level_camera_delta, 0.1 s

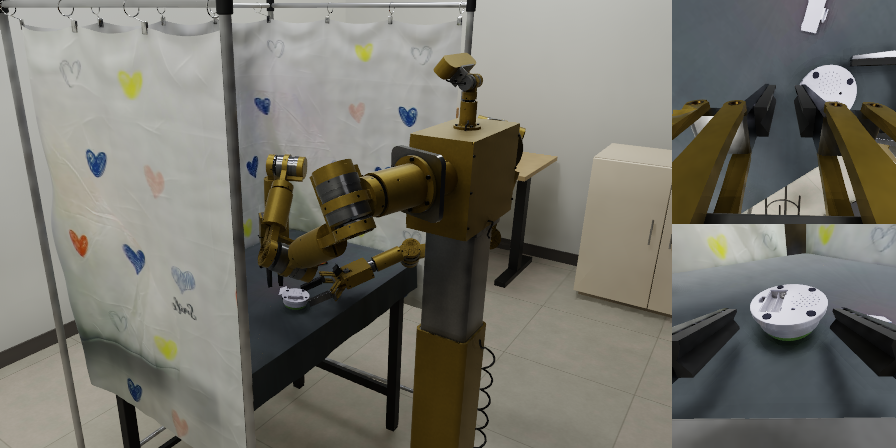R -100 839 1644, -91 33 -26, -27 2 96, 90. L -186 782 1635, -2 100 9, 97 0 24, 20. Camera 875, 0 34 94, 100 0 0

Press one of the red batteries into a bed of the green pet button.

R468509496501499501501 L500500500500500500502
